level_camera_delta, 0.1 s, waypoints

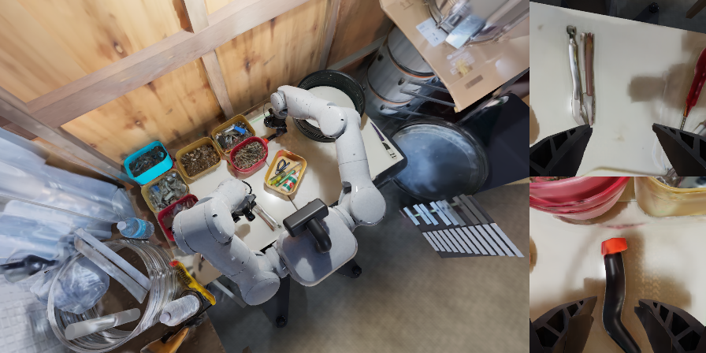R 58 1192 631, -13 99 -7, -50 0 87, 42. L -84 1123 192, 9 99 -10, -74 0 -67, 56. Camera 1258, 0 95 31, 100 0 0

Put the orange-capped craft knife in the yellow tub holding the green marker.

R498518498500495499501 L500500500500502501501
